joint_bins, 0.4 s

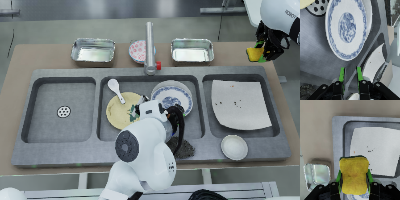R joints -3 -8 2 -116 1 108 86, 515 -406 233, -1 0 -100, -100 -7 1, 44. L joints 38 -46 -101 -130 -101 165 -41, 339 -127 103, 52 -49 -70, 59 -39 71, 22. Camera -4 4 878, 48 -3 -88, -4 -100 2

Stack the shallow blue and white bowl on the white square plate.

128 128 128 128 128 128 128 15 123 128 131 115 136 134 112 70
